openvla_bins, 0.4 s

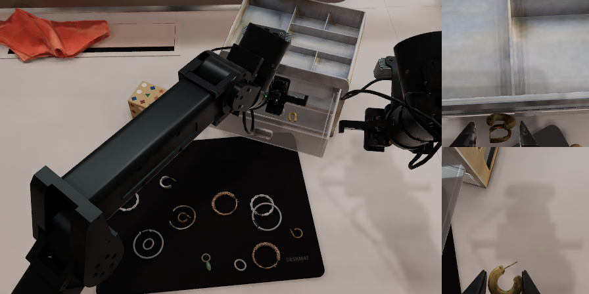R 251 -15 685, 4 13 99, 100 6 -5, 23. L 71 -102 797, 24 -14 96, 94 27 -20, 33. Camera 713, -1 -56 -83

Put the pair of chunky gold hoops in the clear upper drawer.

104 105 136 120 129 129 52 112 124 103 129 128 128 91
